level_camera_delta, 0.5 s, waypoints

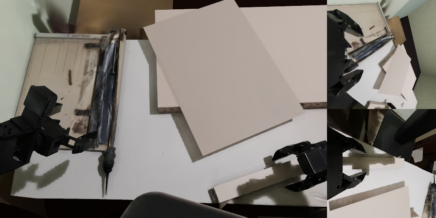R 341 815 109, -40 90 -14, -31 1 95, 45. L -208 681 230, 39 76 52, 80 0 -59, 82. Camera 838, 0 94 35, 100 0 0

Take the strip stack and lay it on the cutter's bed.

R479433510500500500485 L545493489500517500500
